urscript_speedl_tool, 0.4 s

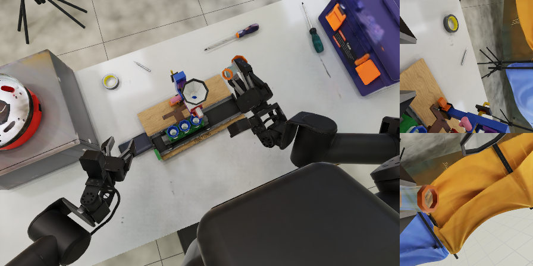R 95 572 290, -51 -9 86, 48 -85 20, 28. L -242 703 105, 11 53 84, 99 0 -12, 57. Camera 893, 0 98 19, 100 0 0

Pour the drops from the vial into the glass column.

speedl(in_tool([-0.216, -0.105, -0.051, 0.04, -0.43, 1.14]), a=5) # right
rq_move(255) # right
speedl(in_tool([0.000, 0.000, 0.000, 0.00, 0.00, 0.00]), a=5) # left
rq_move(117) # left
